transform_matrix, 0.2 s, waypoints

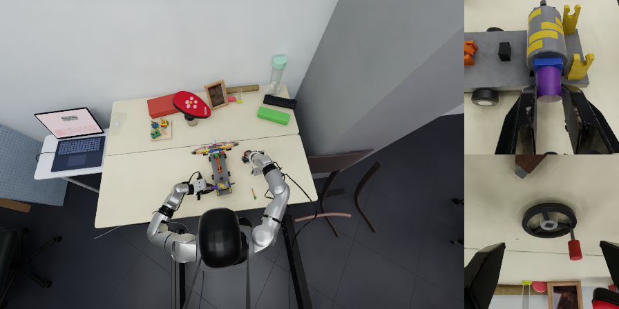R 411 -159 49, 48 11 -87, -22 98 0, 81. L 253 60 55, 10 -83 -55, -99 -12 -1, 19. Camera 45 -41 994, 38 -2 -93, -9 -100 -2
right matrix: -0.850 -0.218 0.480 0.411 -0.189 0.976 0.108 -0.159 -0.492 0.001 -0.870 0.049; gripper: 0.081
left matrix: 0.061 -0.993 0.104 0.253 -0.548 -0.120 -0.828 0.060 0.834 -0.007 -0.551 0.055; gripper: 0.019

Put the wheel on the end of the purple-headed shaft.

right matrix: -0.850 -0.206 0.485 0.421 -0.174 0.979 0.109 -0.160 -0.497 0.009 -0.868 0.031; gripper: 0.082
left matrix: 0.064 -0.993 0.099 0.253 -0.543 -0.118 -0.831 0.060 0.837 -0.001 -0.547 0.055; gripper: 0.000
